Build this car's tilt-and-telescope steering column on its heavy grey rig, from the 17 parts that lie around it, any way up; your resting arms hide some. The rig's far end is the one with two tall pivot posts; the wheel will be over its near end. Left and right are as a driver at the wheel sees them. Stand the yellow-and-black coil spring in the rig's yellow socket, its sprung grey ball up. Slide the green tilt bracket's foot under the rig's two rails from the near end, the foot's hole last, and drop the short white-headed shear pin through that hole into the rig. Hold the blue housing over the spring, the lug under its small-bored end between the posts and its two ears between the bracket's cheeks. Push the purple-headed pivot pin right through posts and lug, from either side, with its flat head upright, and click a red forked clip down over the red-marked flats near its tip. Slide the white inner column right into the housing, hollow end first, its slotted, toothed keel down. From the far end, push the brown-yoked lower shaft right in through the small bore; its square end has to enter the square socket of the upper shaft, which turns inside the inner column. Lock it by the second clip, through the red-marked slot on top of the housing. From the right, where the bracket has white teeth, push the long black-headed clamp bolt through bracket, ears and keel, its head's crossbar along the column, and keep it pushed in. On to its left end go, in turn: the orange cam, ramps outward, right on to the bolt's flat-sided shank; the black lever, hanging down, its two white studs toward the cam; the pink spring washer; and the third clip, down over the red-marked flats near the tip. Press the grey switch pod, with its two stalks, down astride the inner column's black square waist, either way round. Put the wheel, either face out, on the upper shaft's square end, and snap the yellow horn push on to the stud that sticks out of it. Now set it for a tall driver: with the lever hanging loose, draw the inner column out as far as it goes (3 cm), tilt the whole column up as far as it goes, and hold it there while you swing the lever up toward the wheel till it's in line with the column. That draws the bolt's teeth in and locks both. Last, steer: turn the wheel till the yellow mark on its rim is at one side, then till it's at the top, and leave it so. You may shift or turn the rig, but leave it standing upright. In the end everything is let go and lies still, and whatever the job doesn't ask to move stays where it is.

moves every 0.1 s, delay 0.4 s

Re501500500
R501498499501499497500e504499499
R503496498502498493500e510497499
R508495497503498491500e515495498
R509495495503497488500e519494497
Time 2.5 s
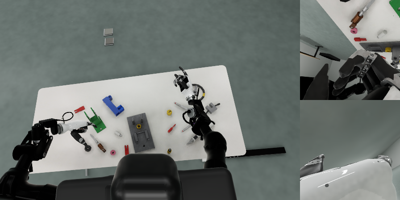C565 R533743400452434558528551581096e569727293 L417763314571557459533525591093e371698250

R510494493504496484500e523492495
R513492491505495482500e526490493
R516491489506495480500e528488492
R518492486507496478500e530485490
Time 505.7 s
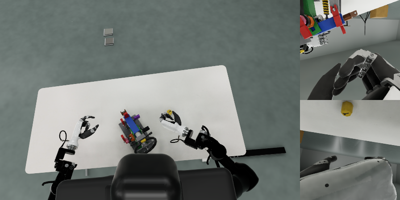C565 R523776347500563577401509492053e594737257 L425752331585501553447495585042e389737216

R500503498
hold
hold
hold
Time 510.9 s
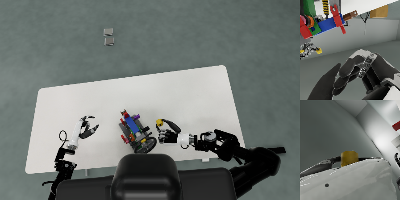C565 R507740318433482572438568460030e607701271 L425752331585501553447495585042e389737216

hold
hold
hold
hold
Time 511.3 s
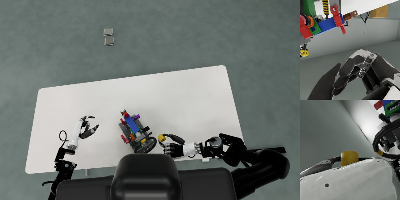C565 R509740305424483562446570453030e609695268 L425752331585501553447495585042e389737216

R493513492499499499490e497509505
R476539470497495499490e489530516
R461553449495491501490e480548523
R464540451495491502490e480542518
R482516475497495502490e489521508
R495503495
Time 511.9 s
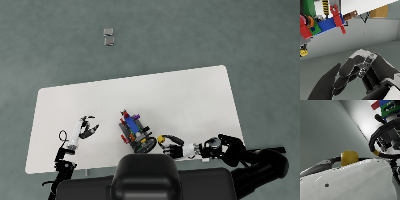C565 R505747301422484560449571452030e607699271 L425752331585501553447495585042e389737216

hold
hold
hold
hold
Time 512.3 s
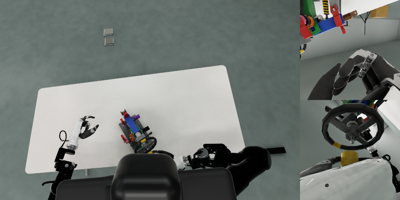C565 R496757289417485554451568445030e603710276 L425752331585501553447495585042e389737216

R499503500
R499505501
R499505501
R499504501
R499504500
R499503500
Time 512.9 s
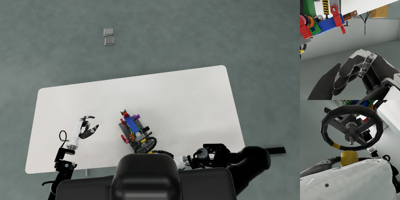C565 R496758289417485554451568445030e602711276 L425752331585501553447495585042e389737216

R498503502
R497502504
R496501505
R496501506
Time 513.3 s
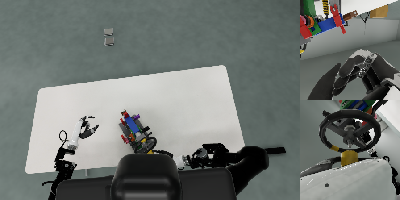C565 R496759290417485554451568445030e602712276 L425752331585501553447495585042e389737216

R496502506
R496501506
R497500504
R499500502e497496506
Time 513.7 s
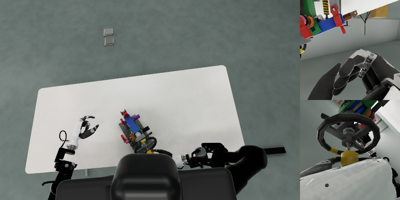C565 R494760291417485554451567445030e600713277 L425752331585501553447495585042e389737216

R499500501e497496506
R498500502
R498500503
R499501503
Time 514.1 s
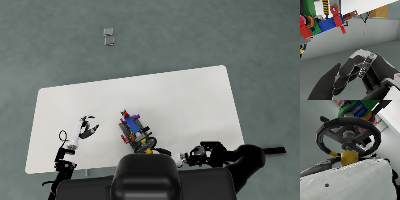C565 R494761293417485554451567444030e599714279 L425752331585501553447495585042e389737216

R499501503
R499501504
R499501504
R499501505
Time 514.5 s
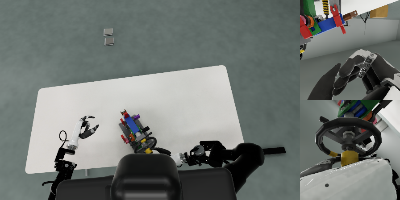C565 R493761293417485554451567444030e598713280 L425752331585501553447495585042e389737216

R499502504
R499502504
R499503504
R499502503
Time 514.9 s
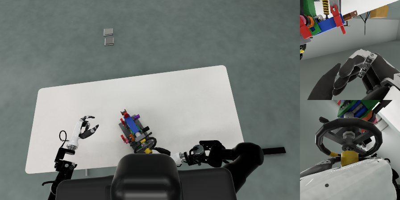C565 R493761294417484554451567444030e598713280 L425752331585501553447495585042e389737216

R499502502
R499502502
R499502503e497496506
R499502503e496496506
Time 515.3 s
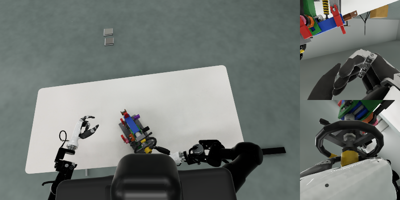C565 R492761295417484554451567445030e598714281 L425752331585501553447495585042e389737216

R499502502
R499502501
R499502502
R499502502
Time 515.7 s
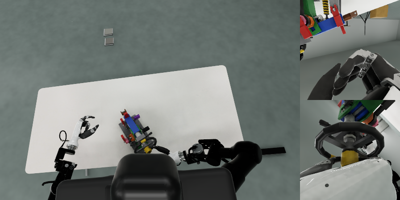C565 R492761296417484554451567445030e597713282 L425752331585501553447495585042e389737216

R499502503
R499502503
R500500500500500500490
hold
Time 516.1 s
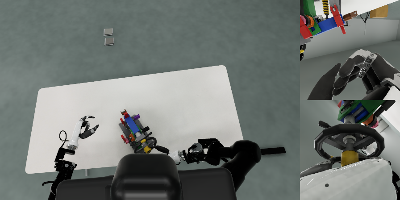C565 R491762296417484554451567445030e596713283 L425752331585501553447495585042e389737216

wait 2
R499500501
R499501502
R499501502
R498501503
R498502504
R499502504
R500500500500500500490
hold
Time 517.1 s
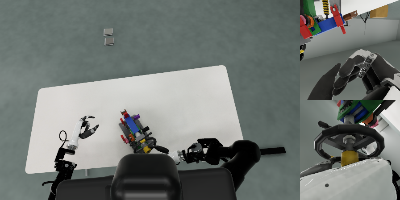C565 R491761296417484553451567444030e596714283 L425752331585501553447495585042e389737216

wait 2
R501500499
R502499498
R502499496
R502499495
R501499496
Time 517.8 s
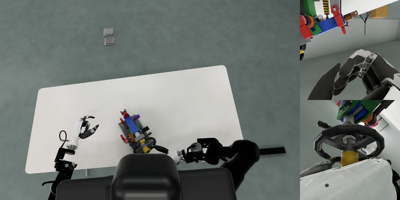C565 R490761296417484553451567444030e595714283 L425752331585501553447495585042e389737216

R500499497
R500500497
R500500497
R500500498
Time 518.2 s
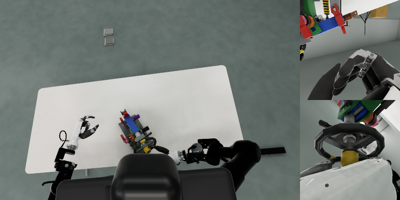C565 R491761295417484554451567444030e596713283 L425752331585501553447495585042e389737216

hold
hold
R500500499501501499490
R500500499501503498490
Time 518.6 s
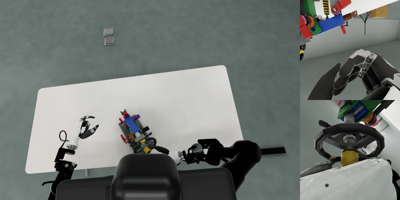C565 R491761295417484553451567444030e596713282 L425752331585501553447495585042e389737216

R500501501500503499490
R499501502
R499501503
R499501503
R499501504
R498501504
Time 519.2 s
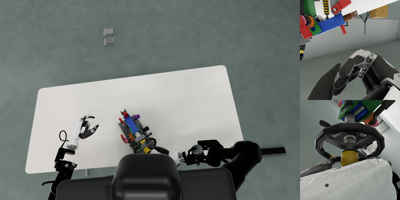C565 R491761295418484555450568446030e597713282 L425752331585501553447495585042e389737216

R498502505
R498502505
R500500500500500500490
R500500500
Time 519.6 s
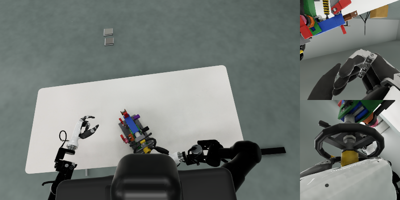C565 R491761295418484555450567446030e596714282 L425752331585501553447495585042e389737216

hold
hold
R499501502
R499501503
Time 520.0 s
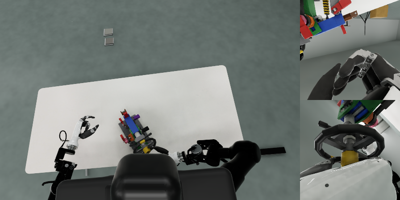C565 R490761295418484555450567445030e596714283 L425752331585501553447495585042e389737216

R499501503
R498501503
R498501504
R498502505
R499502505
R500500500500500500490
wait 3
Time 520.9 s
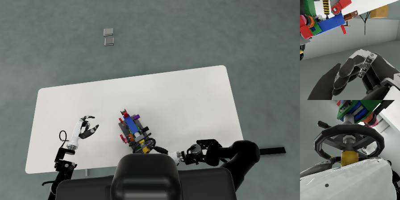C565 R490761295418484555450567445030e596714283 L425752331585501553447495585042e389737216

R501500499
R501499498
R502499497
R502499496
R502499497
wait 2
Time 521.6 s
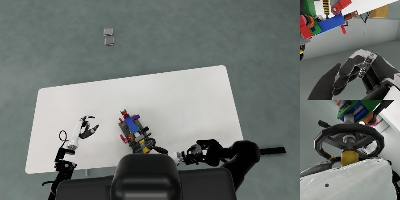C565 R490761295418484555450567445030e596714283 L425752331585501553447495585042e389737216

hold
hold
R501499497
R502498495
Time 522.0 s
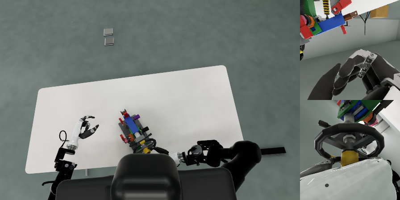C565 R491761294418484555450567445030e597714282 L425752331585501553447495585042e389737216

R502499497
R502499497500501500490
R503499495500502500490
R502500496
R502500497
R503499496501501499490
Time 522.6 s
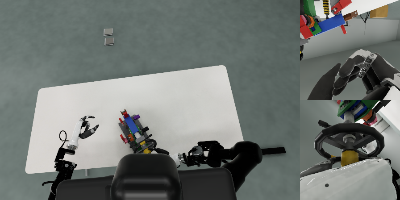C565 R491760293418484555450567445030e597713281 L425752331585501553447495585042e389737216

R502499497
R502500498
R503500499500502499490
R503500500
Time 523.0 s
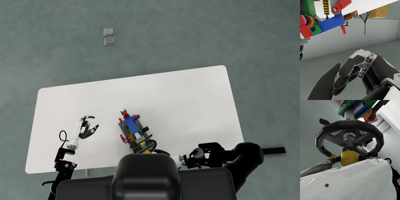C565 R492760290419483556449567446030e598713280 L425752331585501553447495585042e389737216

R502500501
R502500502
R502500501
R502500501
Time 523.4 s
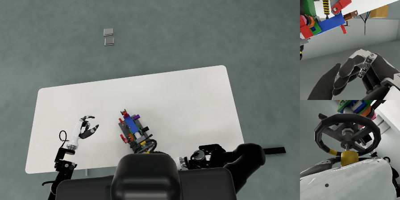C565 R493759288419484556449567446030e599712279 L425752331585501553447495585042e389737216

R501500502
R501500503
R501501503
R501501504
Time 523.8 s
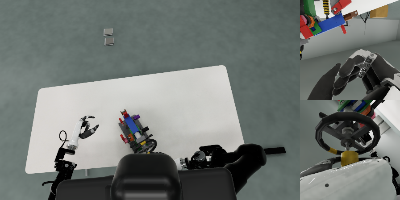C565 R493759287419484556449567446030e600712279 L425752331585501553447495585042e389737216

R501501504
R500500503
R500500502
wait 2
R501499503
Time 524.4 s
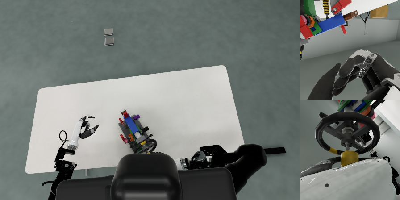C565 R493759288419484557449567446030e600712279 L425752331585501553447495585042e389737216

R501500505
R500500505
R498501504
R497501502
R497501501
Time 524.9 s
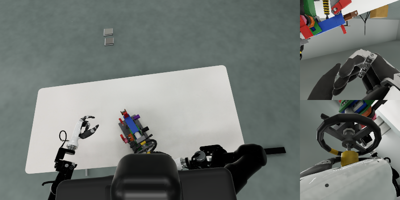C565 R494759289420484557449568447030e600712279 L425752331585501553447495585042e389737216

R498500502
R498500502
R498501502
R498501502
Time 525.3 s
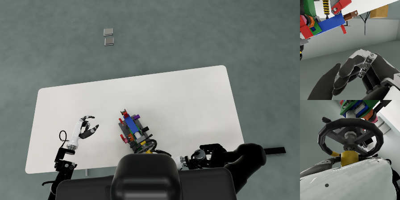C565 R493760291420484557449568447030e599712279 L425752331585501553447495585042e389737216

R498502504
R497502505
R497502505
R497502504
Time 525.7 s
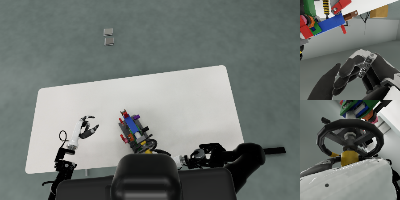C565 R493760291419484557449567447030e599712280 L425752331585501553447495585042e389737216

R497502504
R497502504
R497502504
R497502504
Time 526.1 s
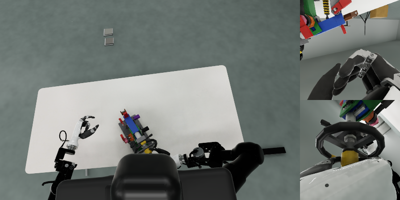C565 R492760293420484557449568447030e598713281 L425752331585501553447495585042e389737216

R498502504
R498502504
R498502504
R498502504
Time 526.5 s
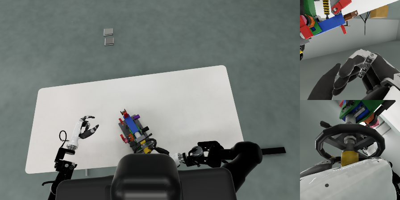C565 R491761295419484557449567447030e597714281 L425752331585501553447495585042e389737216

R498502503
R498501502
R499501503
R500502504
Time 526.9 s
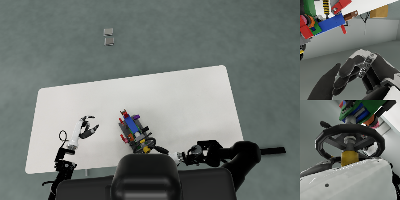C565 R490761296419484557449567447030e596714282 L425752331585501553447495585042e389737216

R500500500
R500500500500500500490
hold
hold
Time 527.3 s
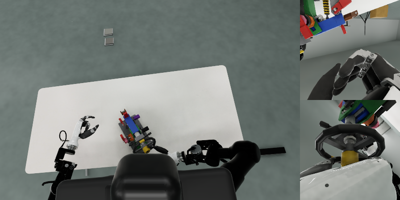C565 R490761296419484556449567446030e596714282 L425752331585501553447495585042e389737216

hold
hold
R500499499
R500499498
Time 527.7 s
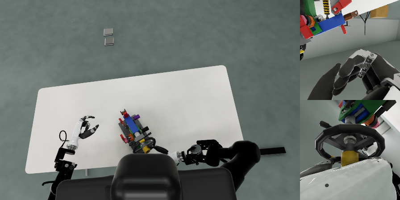C565 R490761296419484556449567446030e596714282 L425752331585501553447495585042e389737216

R500498497
R500497496
R501497495
R502497495
R502498495
R502498495
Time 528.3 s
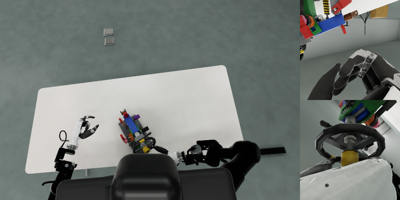C565 R490761296419484557449567446030e596714282 L425752331585501553447495585042e389737216

R501498496
R500499497
R500499497
R500499497
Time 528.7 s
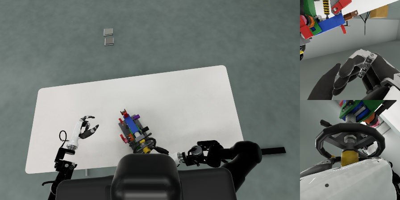C565 R491760295419484557449567446030e597713282 L425752331585501553447495585042e389737216

R500499497
R500499498
hold
hold
R501499497
